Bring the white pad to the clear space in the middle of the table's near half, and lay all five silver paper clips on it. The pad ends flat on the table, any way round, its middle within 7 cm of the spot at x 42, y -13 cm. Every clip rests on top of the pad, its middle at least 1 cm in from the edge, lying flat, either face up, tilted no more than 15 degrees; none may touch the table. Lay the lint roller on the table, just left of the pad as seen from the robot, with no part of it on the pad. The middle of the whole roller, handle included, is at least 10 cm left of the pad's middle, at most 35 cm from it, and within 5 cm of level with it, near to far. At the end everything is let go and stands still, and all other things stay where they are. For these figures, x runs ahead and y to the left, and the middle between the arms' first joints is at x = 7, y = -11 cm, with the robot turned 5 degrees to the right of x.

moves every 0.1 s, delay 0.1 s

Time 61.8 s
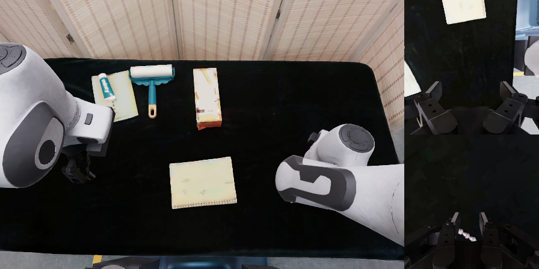C568 R582707291499600498589500454029e566554225 L440648290499600494494494400085e433559177

R537497479502492499500
R542497478502491499500
R535497480502493499500
R536498479502493499500
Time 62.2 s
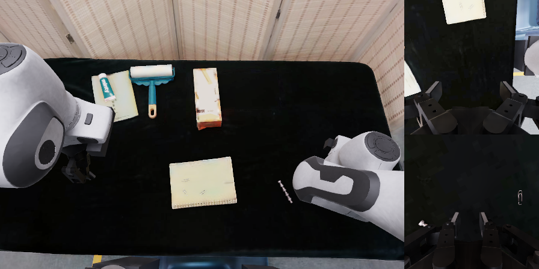C568 R593707287498600498592501461029e568554224 L440648290499600494494494400085e433559177

R536499479502492499500
R540499478502490498500
R533499481502492498500
R536501481502492498500
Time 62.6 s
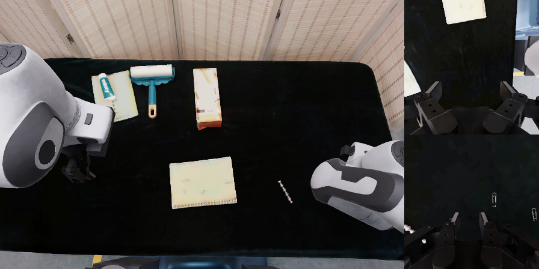C568 R604707282498600498595501468029e571554223 L440648290499600494494494400085e433559177

R538503482502491498500
R543505481502490499500
R536506484501493499500
R537509486501492499500
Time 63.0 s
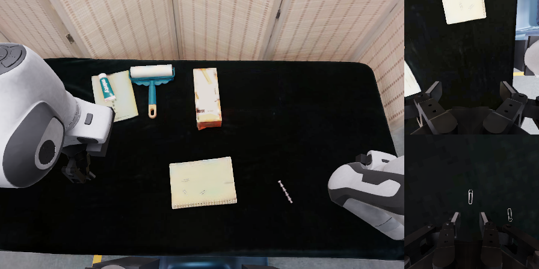C568 R615706276498600500597502476029e573554222 L440648290499600494494494400085e433559177

R534512488500492498500
R533514489500492498500
R529514491500493499500
R525516493500493499500
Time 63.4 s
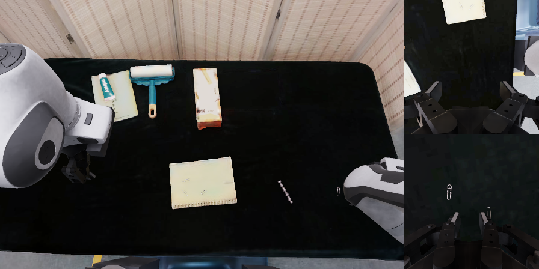C568 R623708273499600500599501483029e576555223 L440648290499600494494494400085e433559177

R520517494500492499500
R517517496500493498500
R513516497500493498500
R510514499500495499500
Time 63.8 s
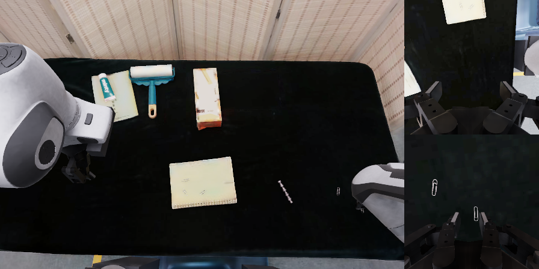C568 R628711271499600500600501490029e579556226 L440648290499600494494494400085e433559177

R507514500500497499500
R505514501
R504513501
R503513501
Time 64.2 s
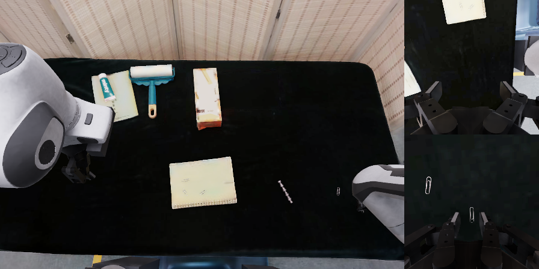C568 R629713271499600500600501492029e581558229 L440648290499600494494494400085e433559177

R503512501
R503510501
R503508501
R503507501
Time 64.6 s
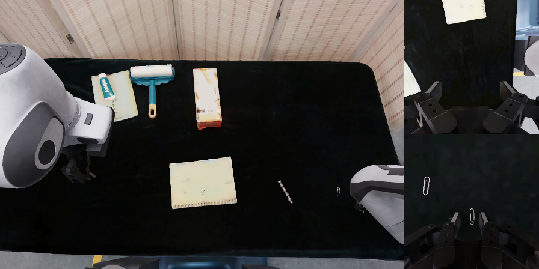C568 R629715271499600499600501492029e582559230 L440648290499600494494494400085e433559177

R503506501
R503505501
R502504501
R502503501
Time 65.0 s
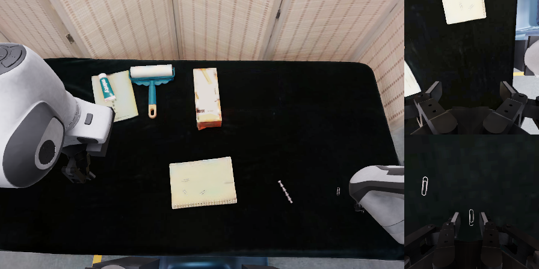C568 R629715271499600499600501493029e583559231 L440648290499600494494494400085e433559177

R502503501
R502503501
R502503500
R502504500
R501504500
R501504500
R501503500
R501503500
R501503500
R501504500
R501505500
R501505500500499499470
R501504500500499500470
R501504500500499500472
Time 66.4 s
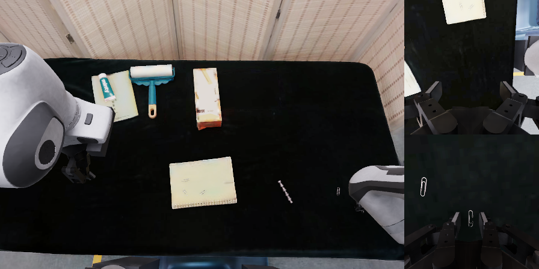C568 R630716271500600500600500493014e583559231 L440648290499600494494494400085e433559177

R501504499500500500486
R501505499500500500493
R501505499500500500493
R501505499500500500493
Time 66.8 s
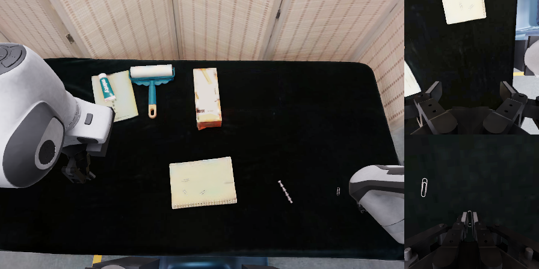C568 R630715271499600500600501493007e583559231 L440648290499600494494494400085e433559177

R501505499
R501505499
R501505499
R501505499
R491492500
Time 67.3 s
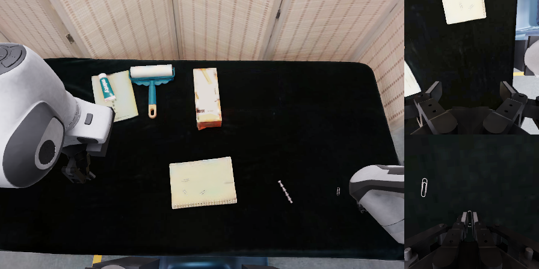C568 R630715271499600500600501493007e583559231 L440648290499600494494494400085e433559177

R482480502
R468475503
R455470504500502500493
R445468502
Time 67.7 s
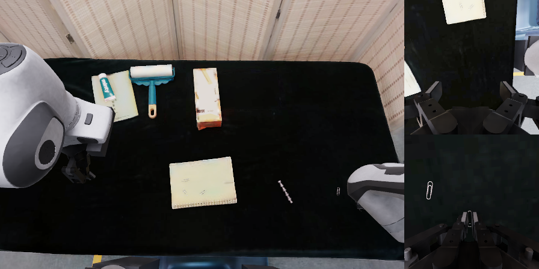C568 R626714274499600500600501493007e581558229 L440648290499600494494494400085e433559177

R454472498
R453475496
R452479496500502500493
R447481497
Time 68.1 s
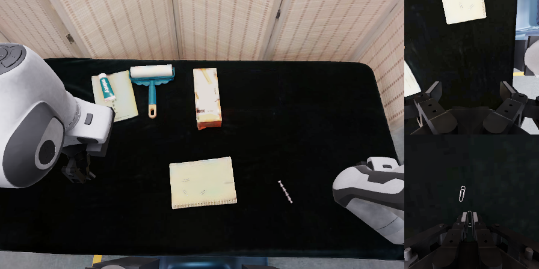C568 R614709276499600501600501492007e574554223 L440648290499600494494494400085e433559177

R455484496
R453484497499502499493
R452485496
R448485497
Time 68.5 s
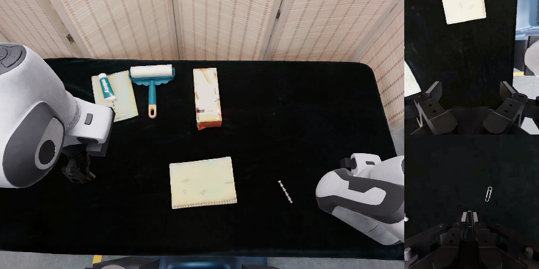C568 R602707277499600500600501491007e569553219 L440648290499600494494494400085e433559177

R457487496
R456487495500502499493
R455488495
R450489495500503499493
